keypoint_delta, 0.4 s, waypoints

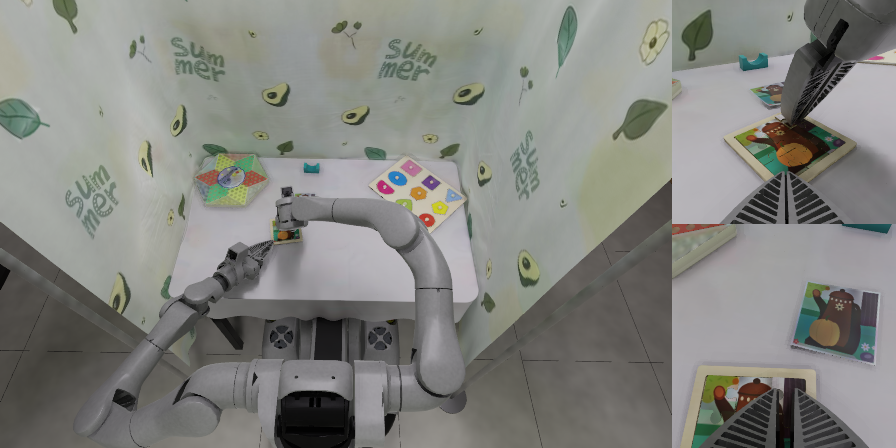R -163 1153 765, -9 87 49, 98 0 19, 10. L -234 1158 675, 47 42 78, 85 0 -52, 0. Camera 1177, -1 84 55, 100 1 0

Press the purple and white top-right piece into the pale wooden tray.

R500497500497501500506500502 L500500500499500500499500500
